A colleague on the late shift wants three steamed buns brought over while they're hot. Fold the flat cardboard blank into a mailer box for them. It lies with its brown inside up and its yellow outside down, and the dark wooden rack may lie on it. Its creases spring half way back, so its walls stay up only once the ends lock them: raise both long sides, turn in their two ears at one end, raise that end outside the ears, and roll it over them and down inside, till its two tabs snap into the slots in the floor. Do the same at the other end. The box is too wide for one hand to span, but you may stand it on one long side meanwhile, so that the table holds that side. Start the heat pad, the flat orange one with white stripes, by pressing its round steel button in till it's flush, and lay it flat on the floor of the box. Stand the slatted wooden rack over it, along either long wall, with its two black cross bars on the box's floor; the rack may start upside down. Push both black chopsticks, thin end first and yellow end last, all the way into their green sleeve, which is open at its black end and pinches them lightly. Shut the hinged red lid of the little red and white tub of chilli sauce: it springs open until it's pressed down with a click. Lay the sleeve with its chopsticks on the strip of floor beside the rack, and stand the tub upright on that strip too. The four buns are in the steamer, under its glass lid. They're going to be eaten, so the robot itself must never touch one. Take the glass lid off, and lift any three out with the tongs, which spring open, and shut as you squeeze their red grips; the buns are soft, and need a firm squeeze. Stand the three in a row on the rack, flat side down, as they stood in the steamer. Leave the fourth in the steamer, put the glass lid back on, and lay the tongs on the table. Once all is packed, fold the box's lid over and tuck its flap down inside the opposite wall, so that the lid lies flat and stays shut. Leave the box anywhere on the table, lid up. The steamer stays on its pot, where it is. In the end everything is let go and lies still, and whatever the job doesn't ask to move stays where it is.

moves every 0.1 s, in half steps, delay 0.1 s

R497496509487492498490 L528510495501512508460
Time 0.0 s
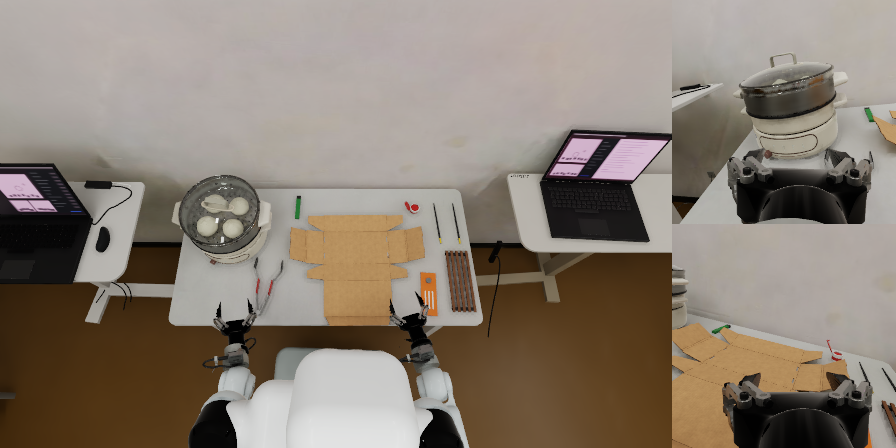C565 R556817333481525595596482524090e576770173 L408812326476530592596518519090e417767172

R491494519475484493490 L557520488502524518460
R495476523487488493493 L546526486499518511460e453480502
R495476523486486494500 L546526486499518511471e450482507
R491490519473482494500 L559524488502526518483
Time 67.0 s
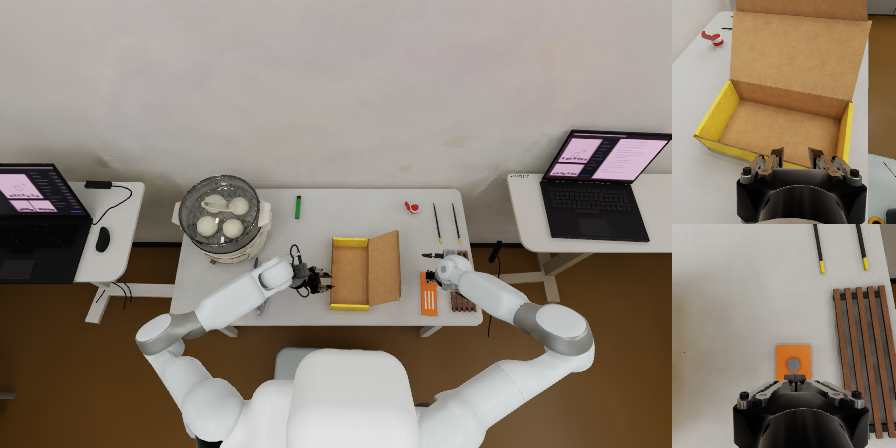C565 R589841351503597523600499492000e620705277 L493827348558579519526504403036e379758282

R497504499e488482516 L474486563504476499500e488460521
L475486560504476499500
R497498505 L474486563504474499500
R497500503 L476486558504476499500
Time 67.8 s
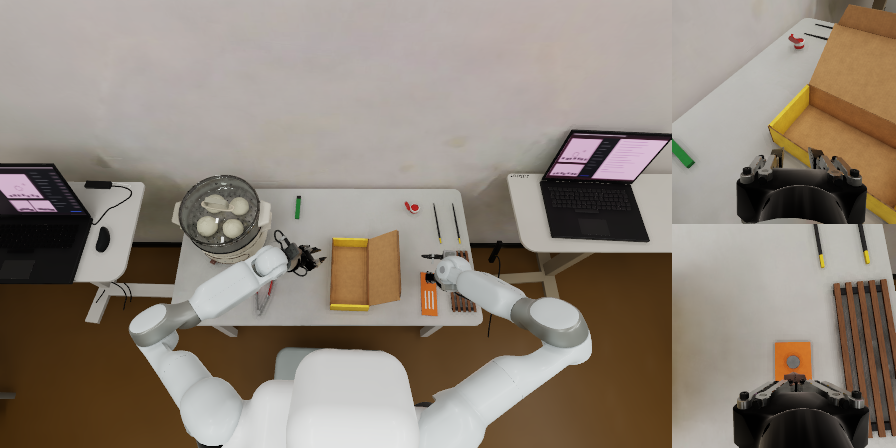C565 R589843351503597522600499492000e618703280 L483820373550575543560506420036e378751287

R499498503 L479482565506474498500
R500500500 L481484559503476497500
L479484559503476495500
L476486564503474497500e513490521
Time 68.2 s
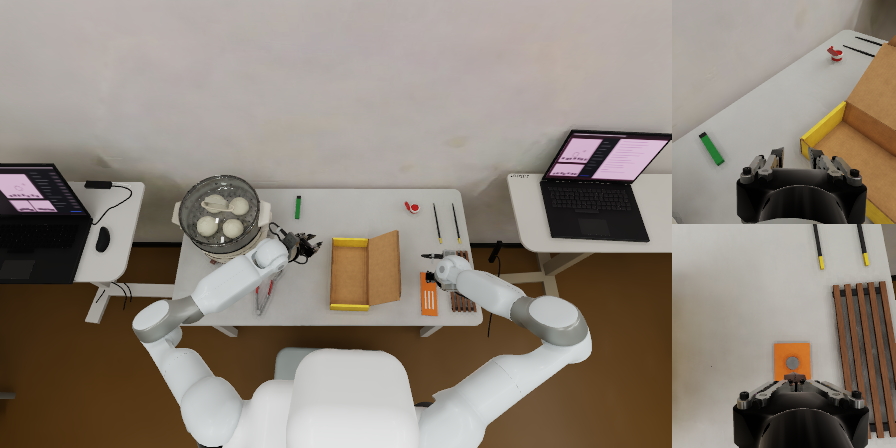C565 R589842351503597523600498492000e617702281 L479816386543573554573507432036e380750290

Re489484512 L479488559503476497500e512480525
Re489482512 L476496562506476498500
L470510564504474499500
L474514557503476497500
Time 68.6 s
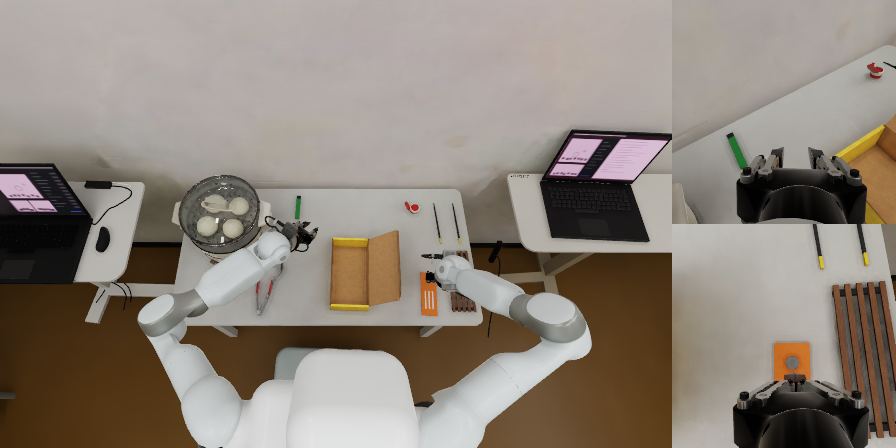C565 R589842351504597523600498492000e616700282 L474814399534570563585507447036e383750294

L472526551503474497500e521498519
L469544548503472495500e523500520
L471546543502476499500
Re490486509 L468552539502476499500
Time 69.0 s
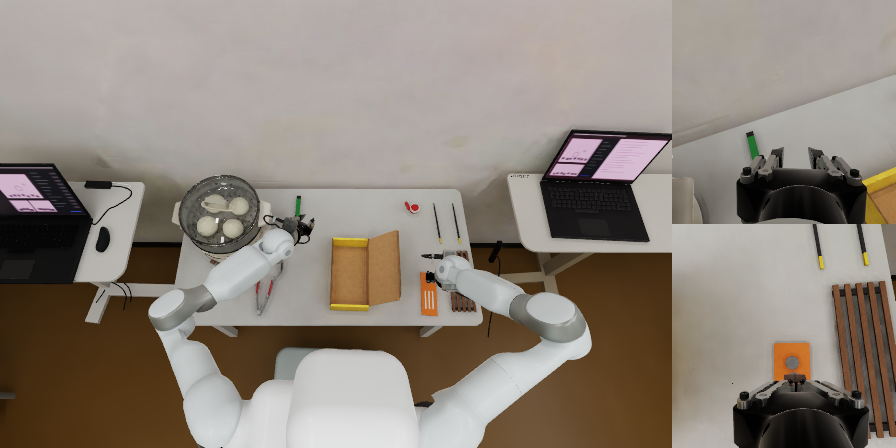C565 R589842351503597523600498492000e616700282 L469819410524567570593505464036e389752297

Re489484512 L472556538503474497500
L468554533501474497500
L471554534501474497500
L470552539503474497500
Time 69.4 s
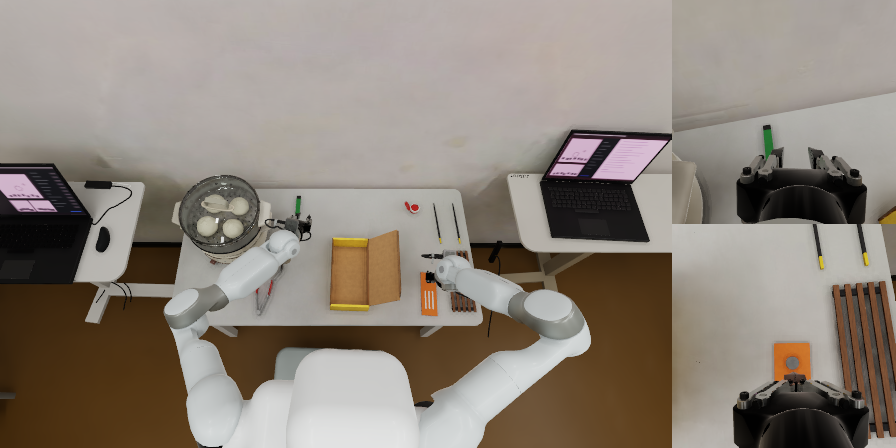C565 R589842351503597523600498492000e615698283 L463829417512565575598503481036e396758299

L472552532503476497500
L476532518502484499500
L481526514500488500500
Re492488509 L483524520501488497500
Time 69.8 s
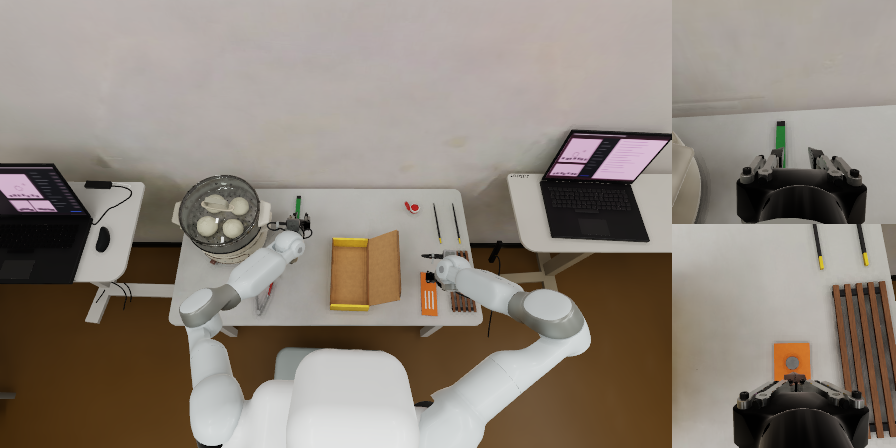C565 R589842351503597523600498492000e615698284 L459837423503563577600502495036e403762300

Re490488509 L486526517501488497500
L485524511500490500500
L488518510500492500500
L490516507500492500500
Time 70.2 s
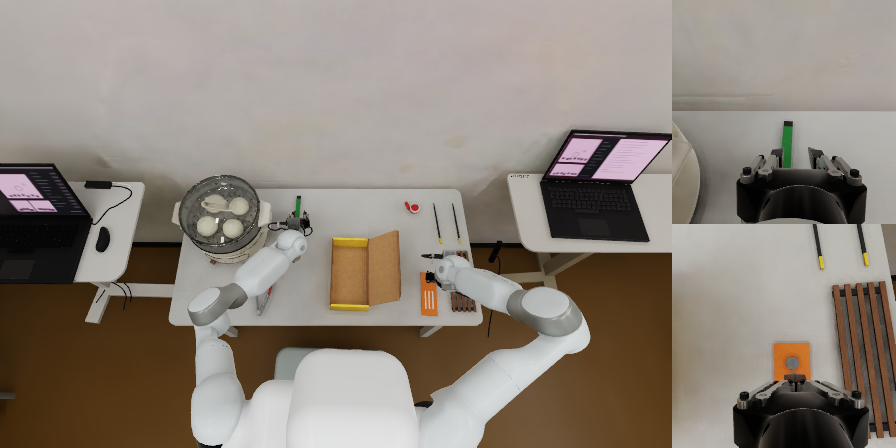C565 R589842351504597523600498492000e614697285 L457841426498563578600501502036e408764301

L490514507500492500500
L492514507499494498500
L492514507501494497500
L493512504
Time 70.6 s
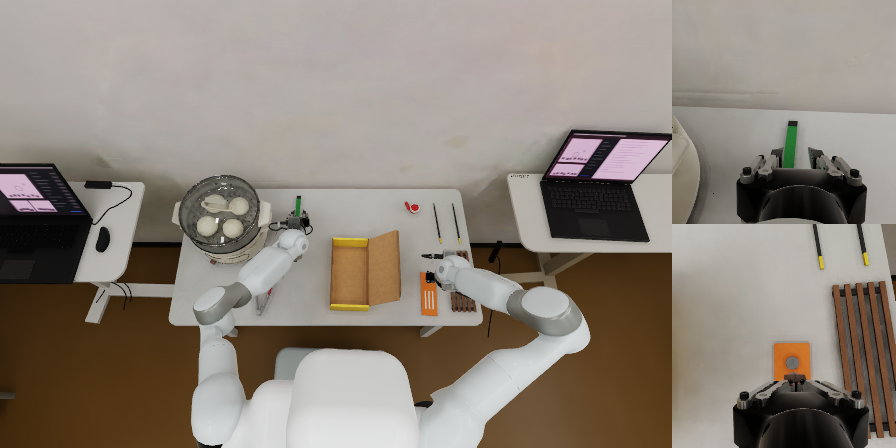C565 R589842351503597523600498492000e614697285 L456843428495562578600500507036e411765302

Re494492506 L498510501
Re494492506
hold
hold
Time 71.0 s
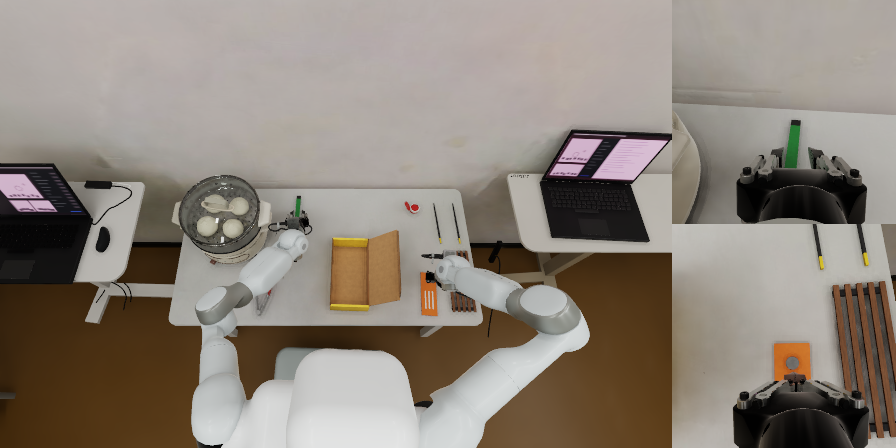C565 R589842351503597523600498492000e613696286 L455844428494562578600500508036e412765302

hold
R501506502
R502510506
R501510504
R501510504
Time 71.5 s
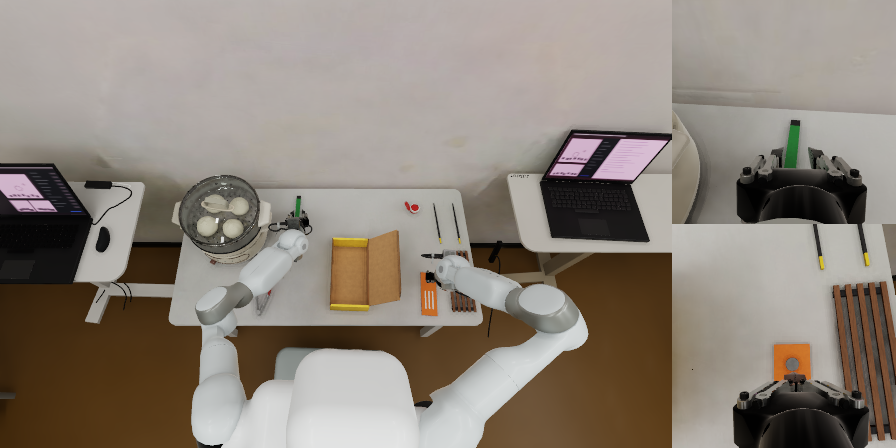C565 R589843352503597523600498492000e612696286 L455844428494562578600500508036e412766302

R500512506
R501510504
R499512504
R500514506
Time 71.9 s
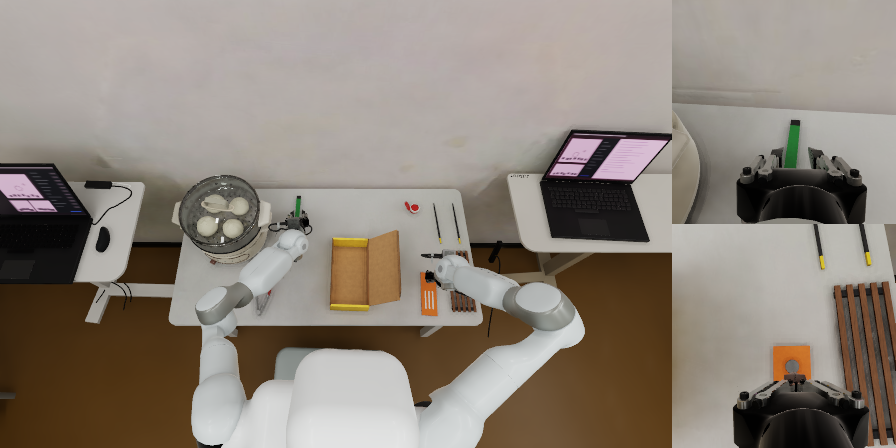C565 R590845353503597523600498492000e612697288 L455844428494562578600500508036e412766302

R501510504
R501510504
R500512506
R499510504
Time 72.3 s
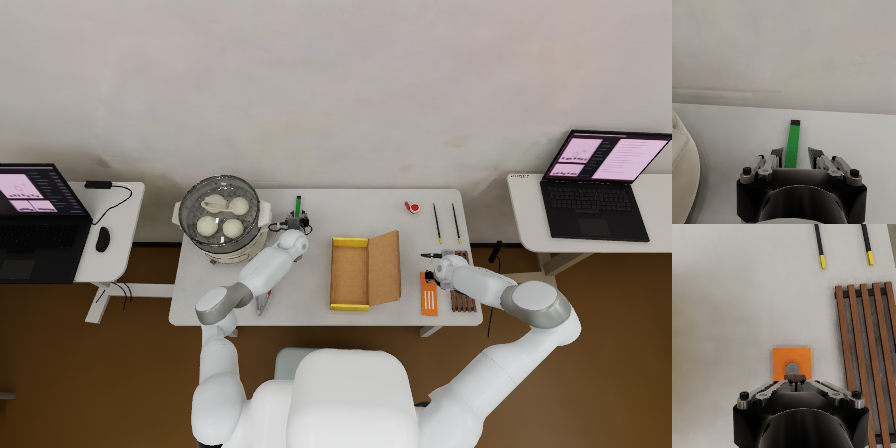C565 R590847354503597523600498492000e611699289 L455844428494562578600500508036e412766302

R501510504
R500514506
R501512504
R501512502
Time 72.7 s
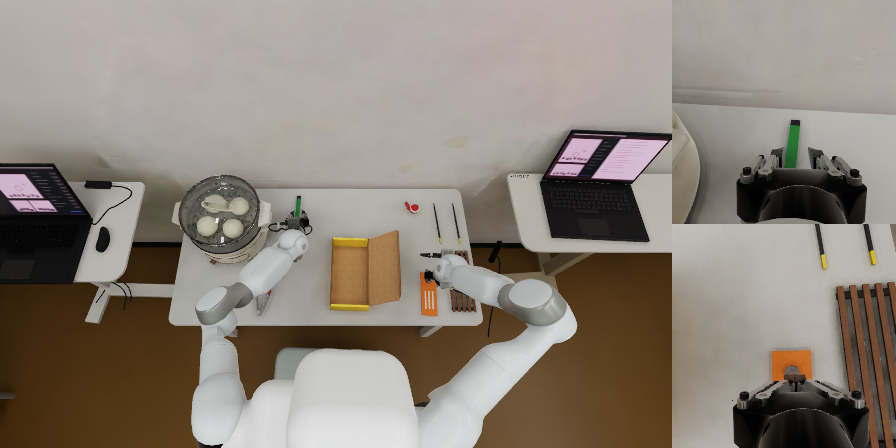C565 R590849354503597523600498492000e610700290 L455844428494562578600500508036e412766302

R501514502
R500510500
R499512498
R498514501
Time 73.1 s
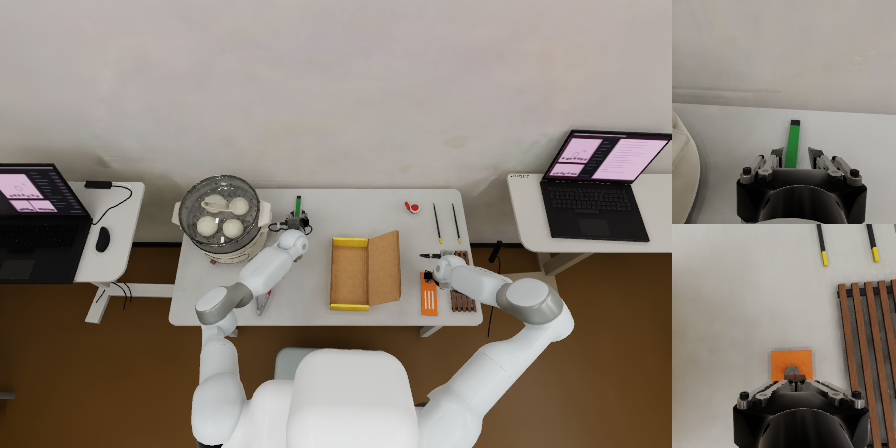C565 R590851355503597523600498492000e609701291 L455844428494562578600500508036e412766302

R500512500
R500510500
R500510500
R498510501
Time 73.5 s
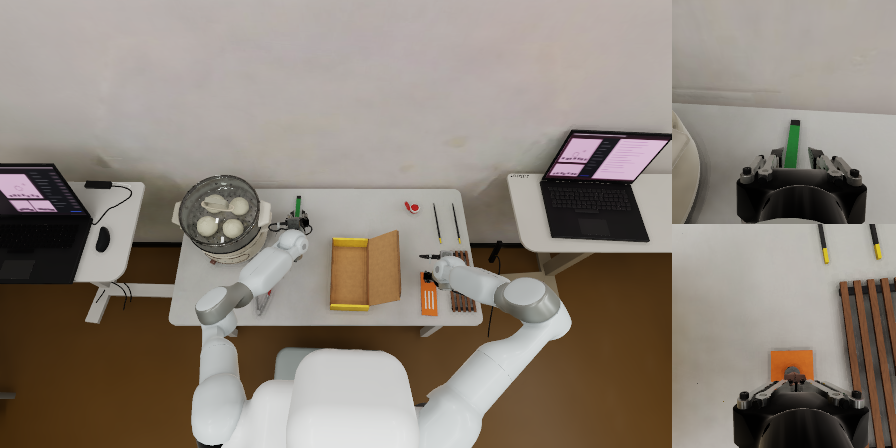C565 R590853355503597523600498492000e609703292 L455844428494562578600500508036e412766302

R499512498
R499514498
R499514498
R499514496
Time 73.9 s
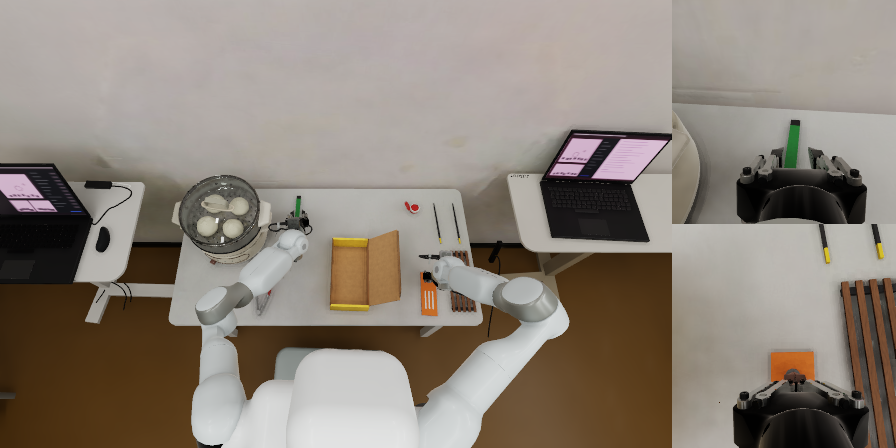C565 R590854355503597523600498492000e608704293 L455844428494562578600500508036e412766302

R500500500
R500500500
hold
hold
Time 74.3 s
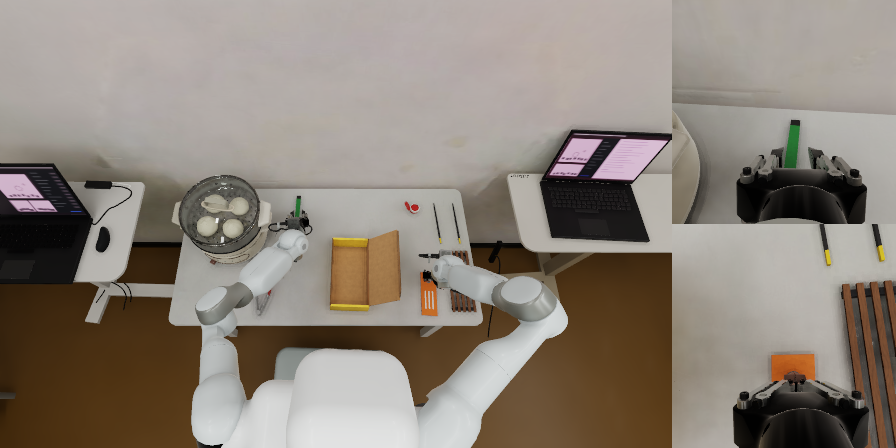C565 R590854356503597523600498492000e608703293 L455844428494562578600500508036e412766302

hold
R500482481500500500540
R499462463500500500540
R499470456503502501540
R499488456503502501540
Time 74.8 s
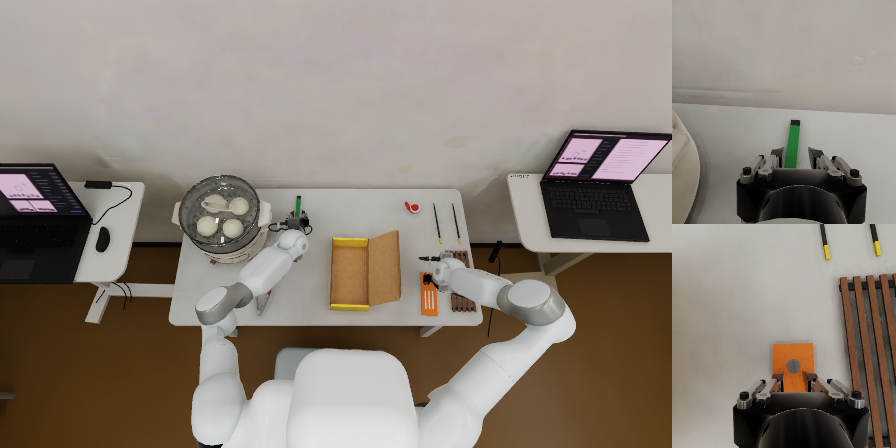C565 R589850351503597523600498492033e610701290 L455844428494562578600500508036e412766302

R500500466500502500538
R500498473500500500525
R500498473500500500511
R501500470e521506472
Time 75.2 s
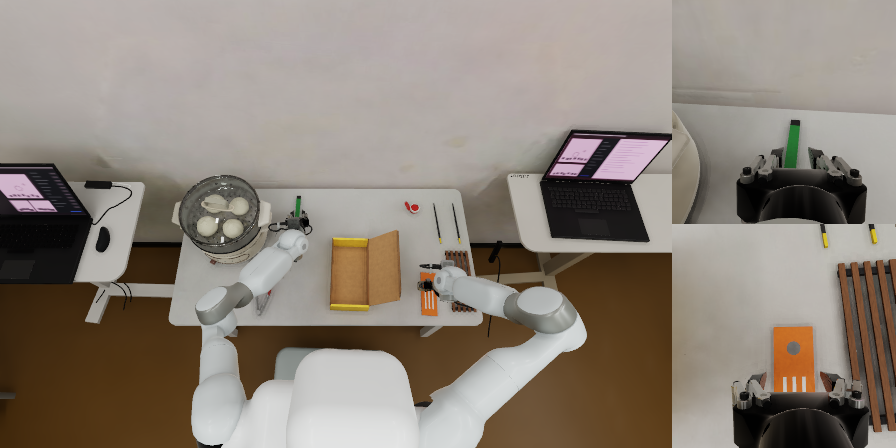C565 R588850344503597523600499492076e614699285 L455844428494562578600500508036e412766302

R503498482e517506480
R500508494
R502514499
R500516500
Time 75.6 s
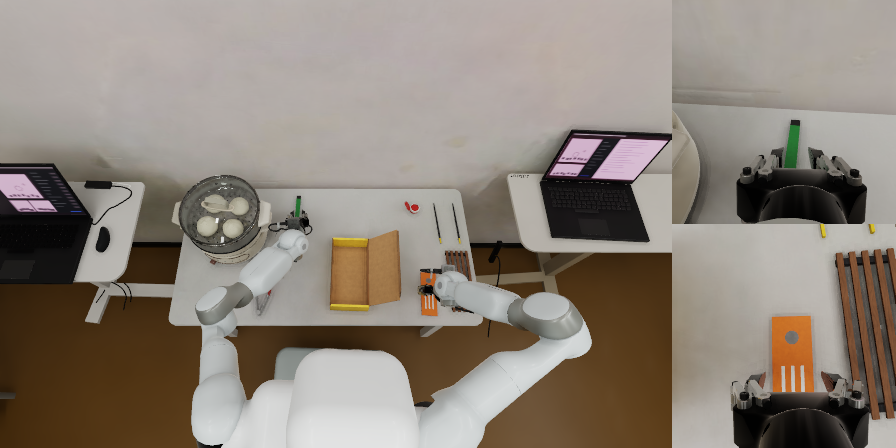C565 R589851341503597523600499491077e616700283 L455844428494562578600500508036e412766302

R499516503
R499516503
R500516500
R500510500
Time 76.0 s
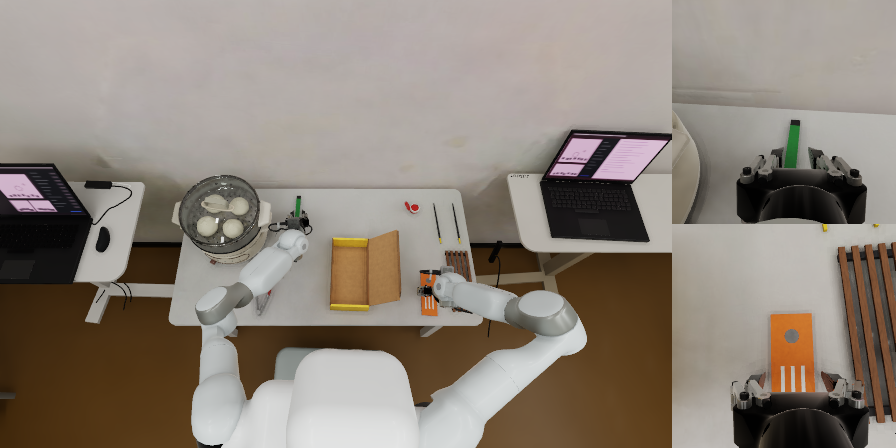C565 R589854341503597523600499491077e615702285 L455844428494562578600500508036e412766302

R501504502500500500468
R499500504500500500468
R499500503500500500477
R498500501500500500486
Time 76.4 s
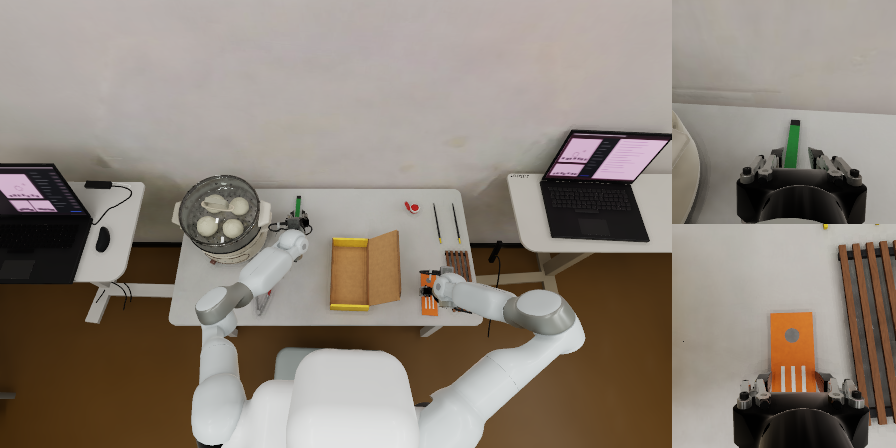C565 R589855341503597523600499491060e615702285 L455844428494562578600500508036e412766302

R500500500500500500486
R500500500500500500486
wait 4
R500452500500494500490
R500406500500488500490
R495380516504486501490
R488378521504486501490e527450433
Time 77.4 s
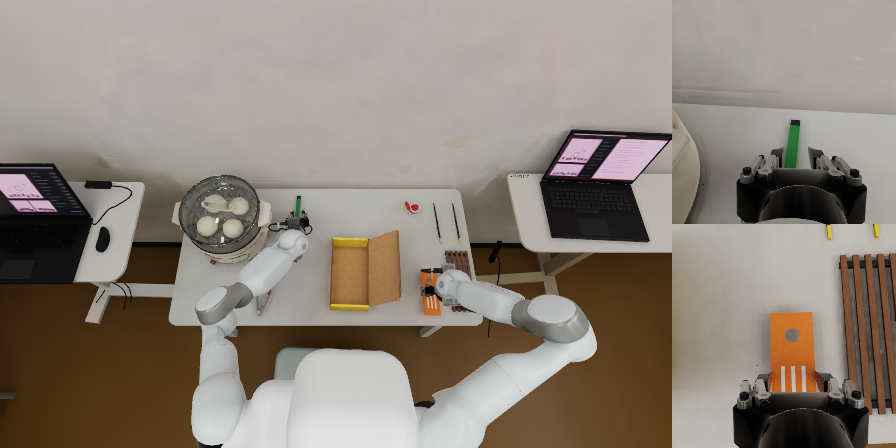C565 R588844340502598521600498498060e617696280 L455844428494562578600500508036e412766302

R478380524504488501490e518452444
R473380527505490503490
R469382527504488501490
R467384527504490501490e481430479
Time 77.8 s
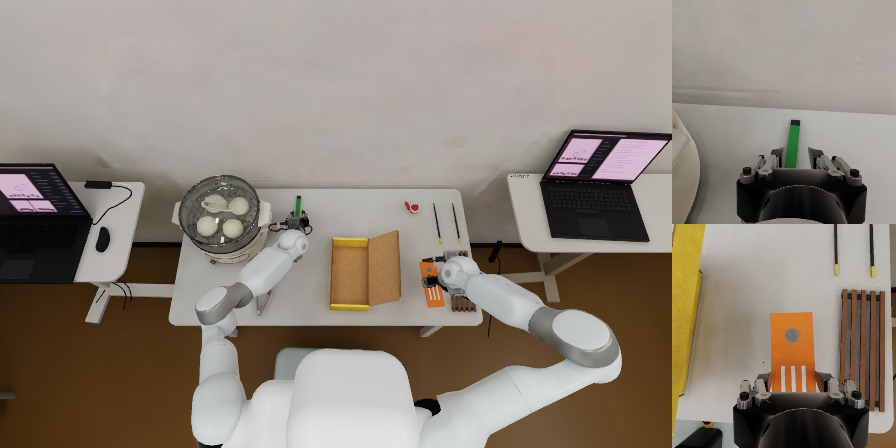C565 R584821343500598521600499508060e619686270 L455844428494562578600500508036e412766302

R454390527504490501490e465418496
R450390528503490497490
R431406528503492497490
R416420533504494499490
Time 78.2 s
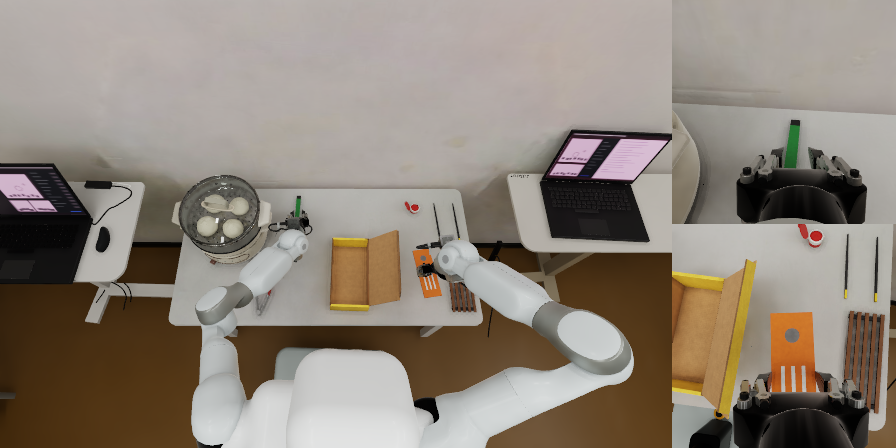C565 R574800347498598522599500513060e613673269 L455844428494562578600500508036e412766302

R417450524502494499490e422428539
R428472518e419436542
R440482515500496494490
R459488511
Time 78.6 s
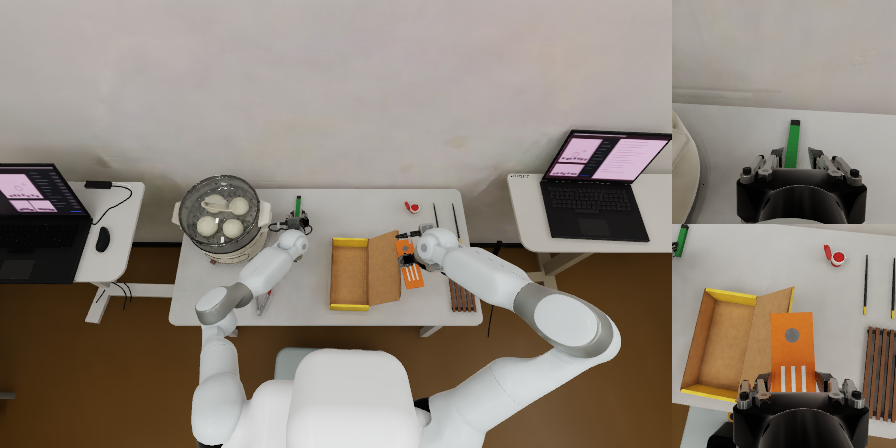C565 R557791351497597522599500515060e601661276 L455844428494562578600500508036e412766302

R456494512
R442498514502502499490
R427498515
R454500508
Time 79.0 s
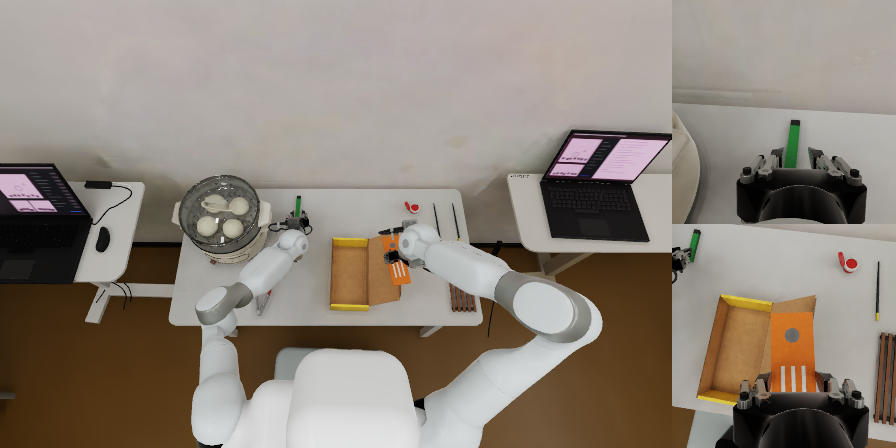C565 R546790353497597523599499515060e593659282 L455844428494562578600500508036e412766302

R455506510499500498490
R442510514499504498490
R426512513
R440512502499504511490
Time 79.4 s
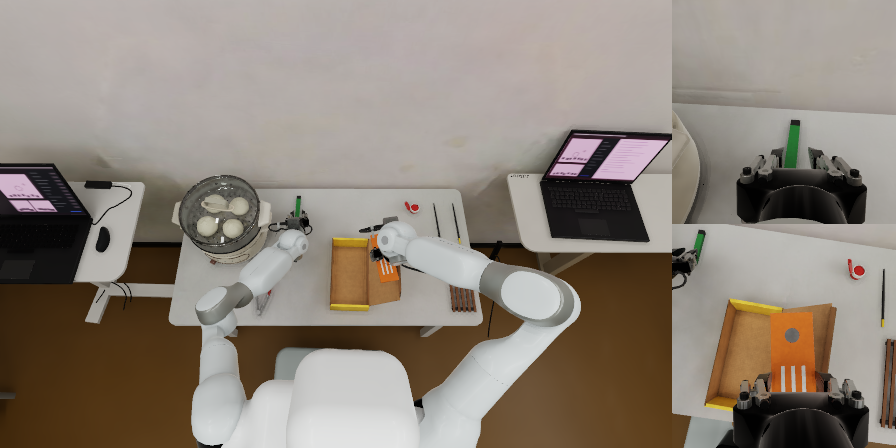C565 R536790356502597524599494515060e592667290 L455844428494562578600500508036e412766302

R448528502499506509490
R450538507499506503490e487562544
R439548505498504501490
R459532503
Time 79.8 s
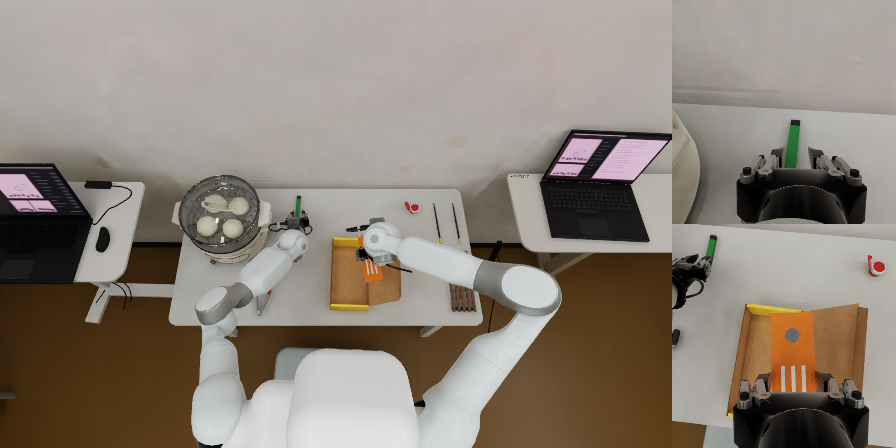C565 R525796357499597524599498511060e597685298 L455844428494562578600500508036e412766302

R471542501498502501490
R477556505500508500490e488562529
R475570502500508500490e487578531
R477550495
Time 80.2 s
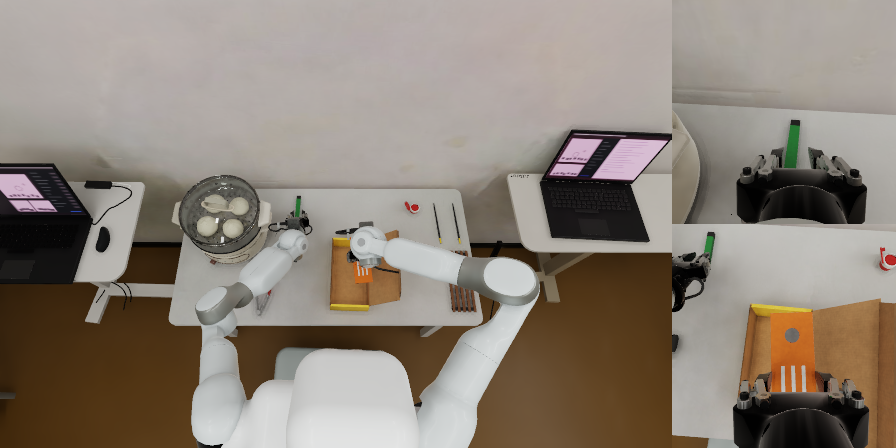C565 R519805358500597524600498507060e592694304 L455844428494562578600500508036e412766302

R488550495498504501490
R489560504500508500490e492566515
R489572499497508499490e494582514
R490554495498506501490
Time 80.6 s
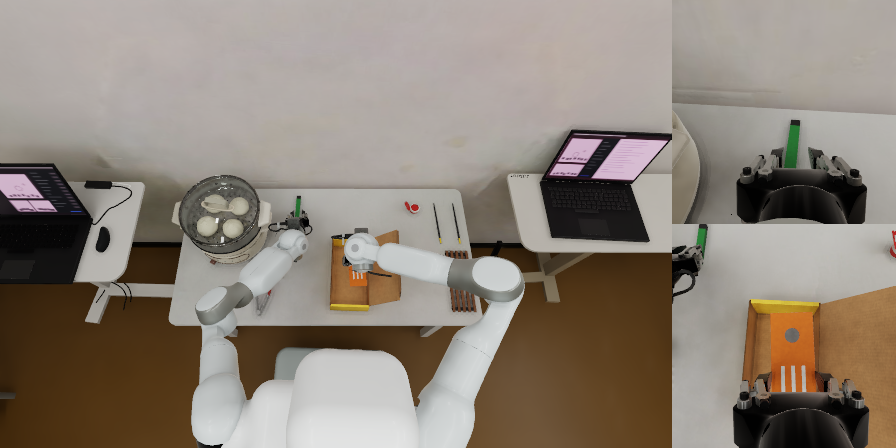C565 R516816359501597524600498503060e590704308 L455844428494562578600500508036e412766302

R492542496
R494536500500504500490
R496536499e500554500
R496530501500504500490e505558496
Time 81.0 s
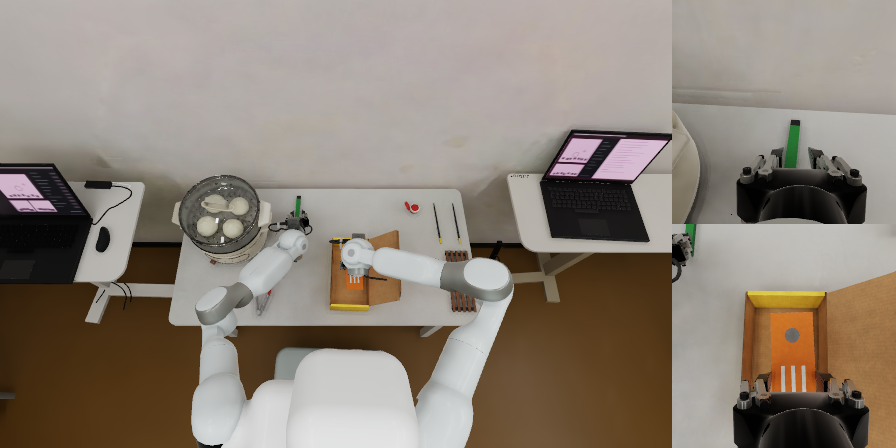C565 R515825358502597524600498500060e588713309 L455844428494562578600500508036e412766302

R497528497499506503490
R502520499
R501514504
R499514503e501532496
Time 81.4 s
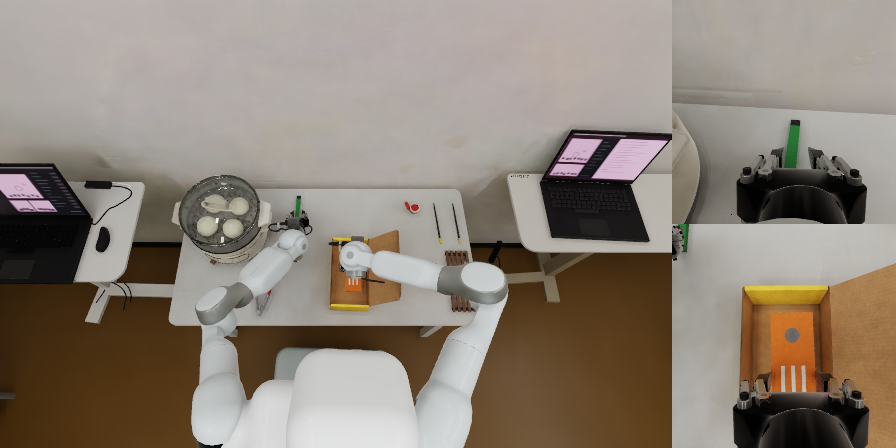C565 R514830358502597523600499497060e589721309 L455844428494562578600500508036e412766302

R499516503500502500490e503538495
R499518498
R503510501
R503504501
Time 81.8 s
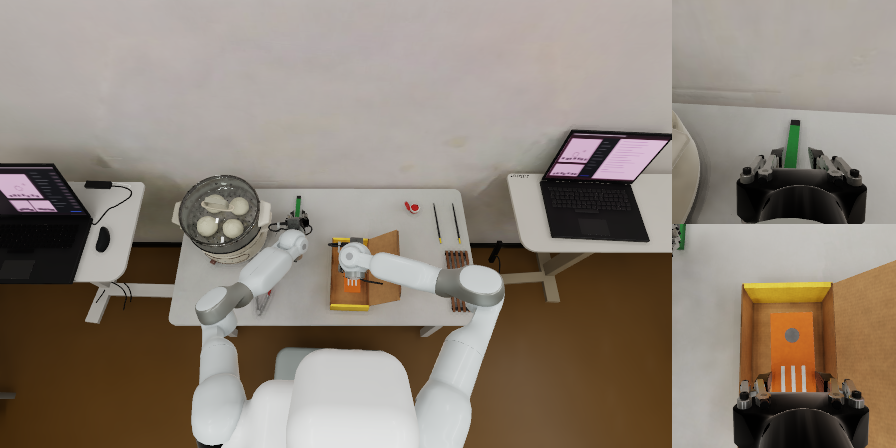C565 R513833358502597523600499497060e588725308 L455844428494562578600500508036e412766302

Re501510497
Re501510497
hold
R505498503
